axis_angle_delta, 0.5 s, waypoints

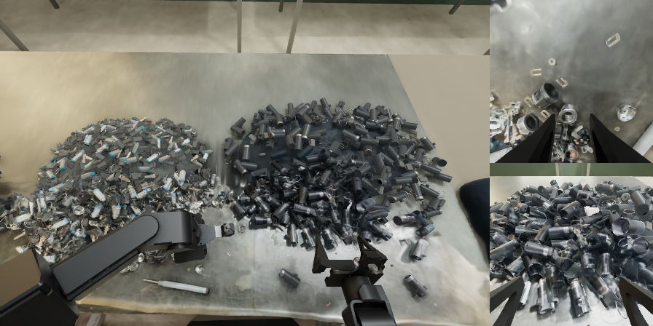R 437 -226 97, 93 0 -38, -1 -100 0, 99. L 447 122 27, 0 -7 -100, -99 -15 1, 36. Camera 361 13 646, 46 -3 -89, -1 -100 2

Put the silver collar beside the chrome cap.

left position: 0.3 0.0 -1.0; rotation: 0.43 0.04 -0.90 2.3; gripper: 3.6
